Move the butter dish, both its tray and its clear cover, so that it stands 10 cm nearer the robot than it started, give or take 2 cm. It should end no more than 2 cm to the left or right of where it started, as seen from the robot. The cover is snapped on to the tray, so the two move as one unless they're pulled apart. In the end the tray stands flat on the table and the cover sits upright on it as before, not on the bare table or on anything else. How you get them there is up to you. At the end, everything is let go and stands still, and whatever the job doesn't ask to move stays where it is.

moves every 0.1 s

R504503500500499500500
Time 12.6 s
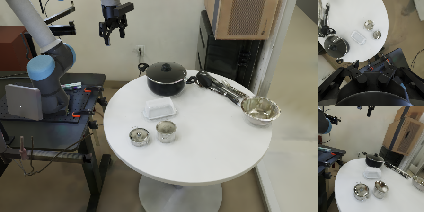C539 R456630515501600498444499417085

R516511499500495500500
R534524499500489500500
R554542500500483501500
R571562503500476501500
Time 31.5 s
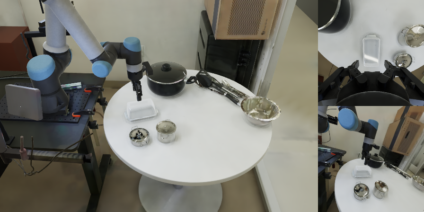C539 R474710525502600500529499404085

hold
hold
hold
hold
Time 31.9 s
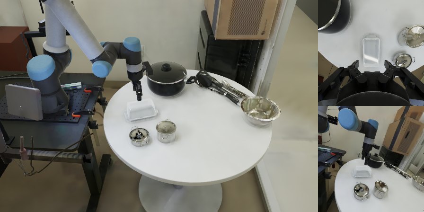C539 R474710525502600500529499404085

hold
hold
hold
hold
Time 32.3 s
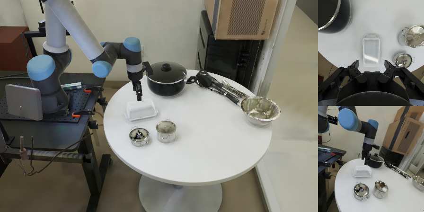C539 R474710525502600500529499404085

done
